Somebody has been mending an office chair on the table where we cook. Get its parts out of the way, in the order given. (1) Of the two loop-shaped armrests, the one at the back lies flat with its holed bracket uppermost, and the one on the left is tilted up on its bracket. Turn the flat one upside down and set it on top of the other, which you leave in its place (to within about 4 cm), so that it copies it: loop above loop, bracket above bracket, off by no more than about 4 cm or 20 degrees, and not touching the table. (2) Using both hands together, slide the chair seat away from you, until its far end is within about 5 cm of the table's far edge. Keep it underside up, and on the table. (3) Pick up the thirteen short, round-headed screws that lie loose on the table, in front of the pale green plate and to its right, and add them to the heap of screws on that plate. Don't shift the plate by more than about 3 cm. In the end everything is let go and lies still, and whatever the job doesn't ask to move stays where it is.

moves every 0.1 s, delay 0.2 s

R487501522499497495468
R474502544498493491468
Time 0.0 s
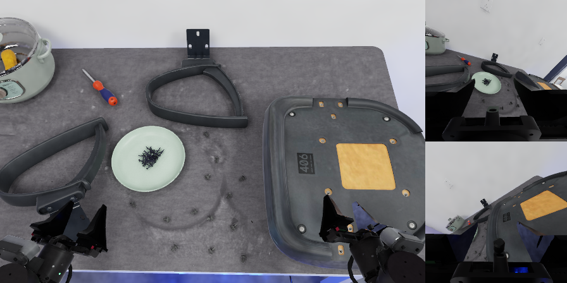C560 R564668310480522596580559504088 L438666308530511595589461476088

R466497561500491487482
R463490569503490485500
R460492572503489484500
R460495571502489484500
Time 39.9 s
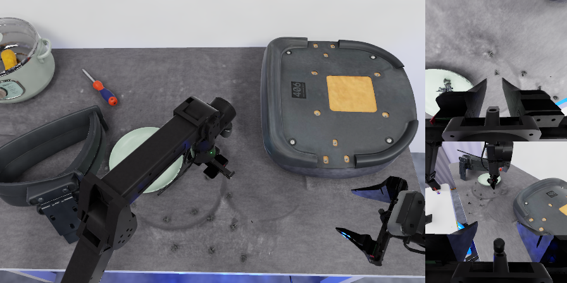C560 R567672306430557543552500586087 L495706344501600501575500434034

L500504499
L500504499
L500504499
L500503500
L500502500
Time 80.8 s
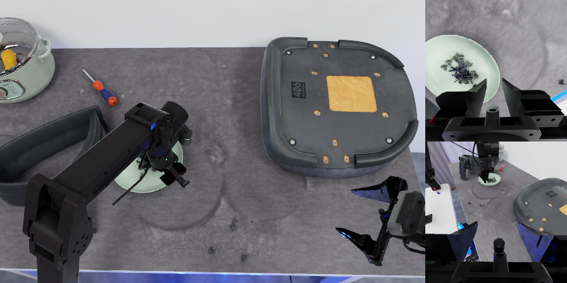C560 R567672306430557543552500586087 L479707333499600499568500426034

L558499459501496499500
L559499459501496499500
L559501459500497500500
L542501470500497500500
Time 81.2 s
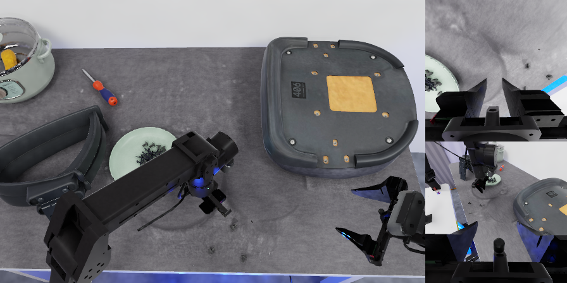C560 R567672306430557543552500586087 L499706319500600500568500427034

L525501481500496501500
L507500495501496501500
L501500500501497501500
L498500503
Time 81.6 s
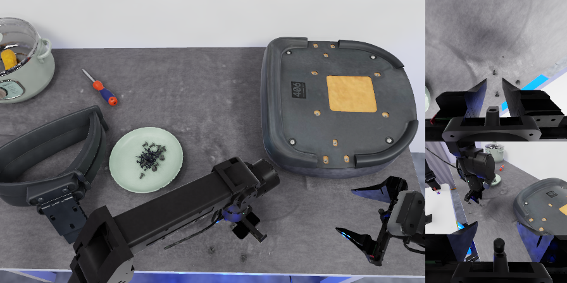C560 R567672306430557543552500586087 L512707309501600499569499428034

L498500503
L498500503
L498500503
L498500503
L499500502
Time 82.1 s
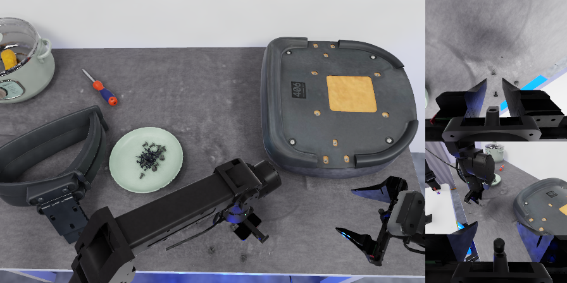C560 R567672306430557543552500586087 L512707309500600499570499429034

hold
hold
hold
L500514500
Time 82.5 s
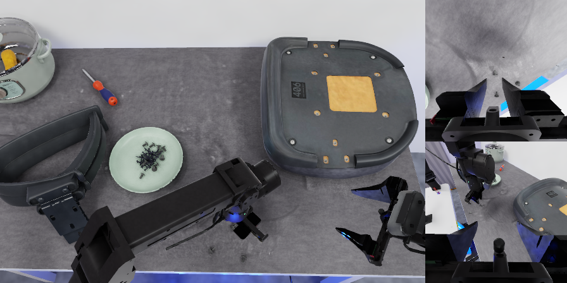C560 R567672306430557543552500586087 L512708309500600500570500429034

L500529499
L501527500
L503517501
L503506501501501499466
L501504500501501500466
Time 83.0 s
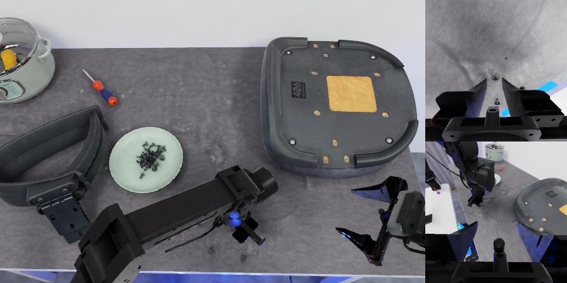C560 R567672306430557543552500586087 L512715309500600500570500429034

L501502499500500500481
L501501500500500500488
L498482501500500500488
L495463503500501500488
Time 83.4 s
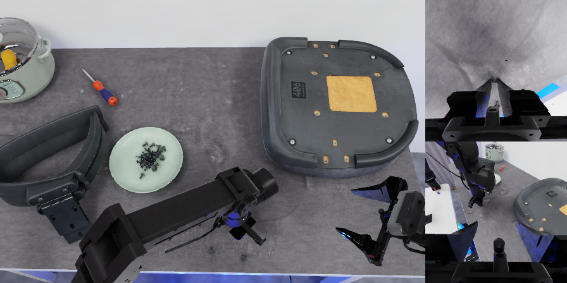C560 R567672306430557543552500586087 L512715310500600500570500429013

L474467519
L455481534
L443494543
L444497543
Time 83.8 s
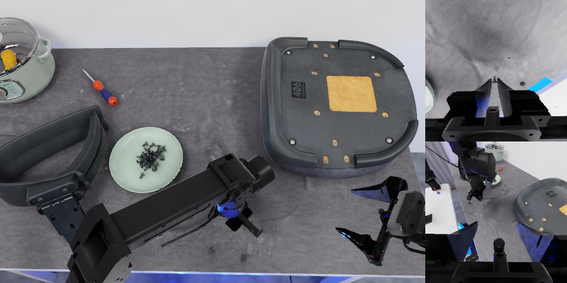C560 R567672306430557543552500586087 L501707319500600500572500430013

L446495542
L446496543501503499490
L446496543501503499490
L447496543501503499490
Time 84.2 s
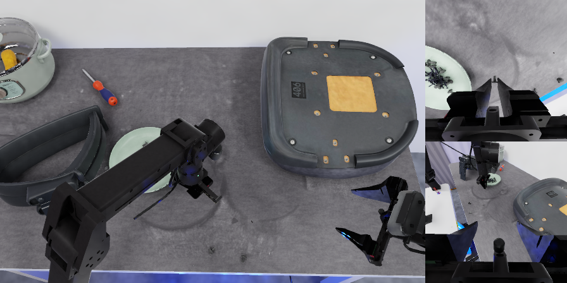C560 R567672306430557543552500586087 L482706335499600500572500431013

L449502541500503500490
L450507538499503500490
L467511525499503500490
L482512513499503500490
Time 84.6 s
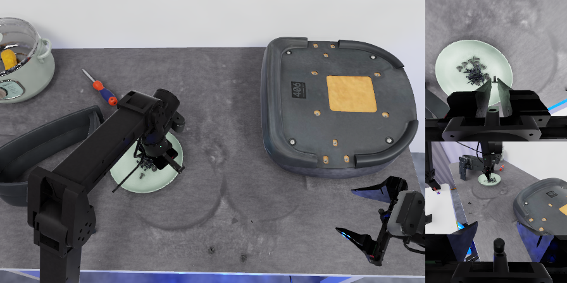C560 R567672306430557543552500586087 L461707352500600501572501431013

L497507504499503499490
L502502502
L503499501
L503499500
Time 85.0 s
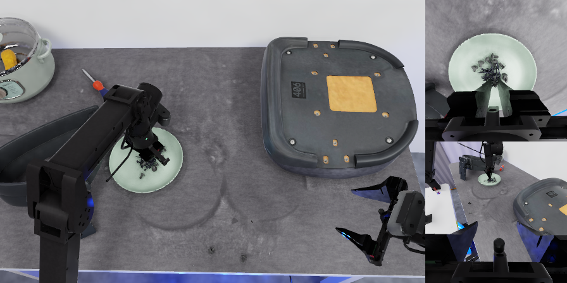C560 R567672306430557543552500586087 L456710356499600500571501430013

L503500500
L503500499
L502500499
L502500500
L501499500
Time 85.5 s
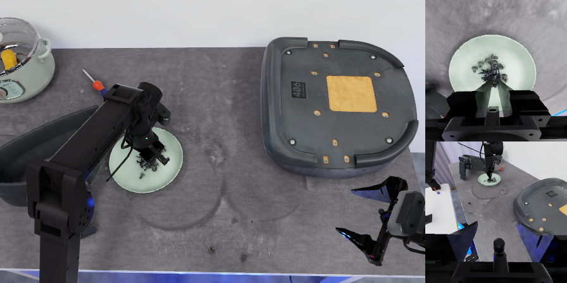C560 R567672306430557543552500586087 L456710356500600500571500429013

hold
hold
hold
L500500499500500500522
L500499500500500500522
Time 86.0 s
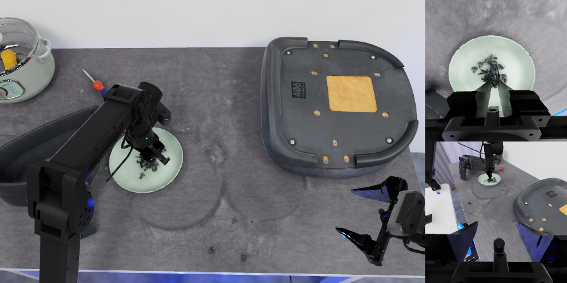C560 R567672306430557543552500586087 L457710356500600500570500429013

L512491484500500500516
L523483468
L537486452
L542494444
